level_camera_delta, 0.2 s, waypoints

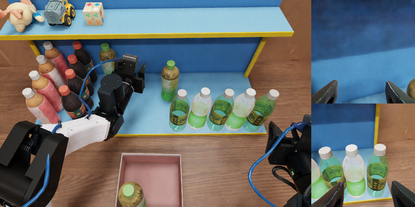R 308 464 243, 8 28 96, 100 0 -8, 50. L -72 514 509, 27 4 96, 96 2 -27, 50. Camera 741, -1 83 56, 100 1 0

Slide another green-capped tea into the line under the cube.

R500500500500500500501 L557502469491519501501
